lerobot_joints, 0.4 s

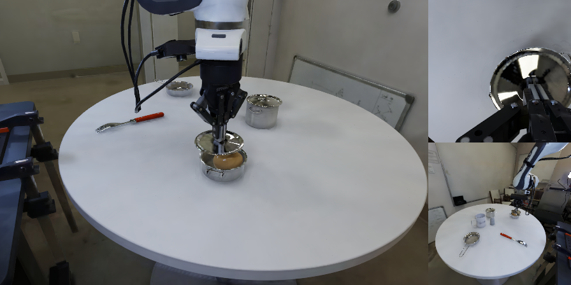R joints 7 30 -22 -123 21 152 45, 545 -161 87, 2 0 -100, 97 24 2, 2. Camera 314 -594 361, 39 77 -51, 90 -43 3
{"j1.pos": 7.1, "j2.pos": 30.2, "j3.pos": -22.2, "j4.pos": -123.4, "j5.pos": 20.8, "j6.pos": 151.9, "j7.pos": 45.4, "grip.pos": 3}

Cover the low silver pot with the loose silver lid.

{"j1.pos": 5.6, "j2.pos": 34.0, "j3.pos": -21.4, "j4.pos": -119.4, "j5.pos": 22.0, "j6.pos": 150.0, "j7.pos": 46.1, "grip.pos": 0}
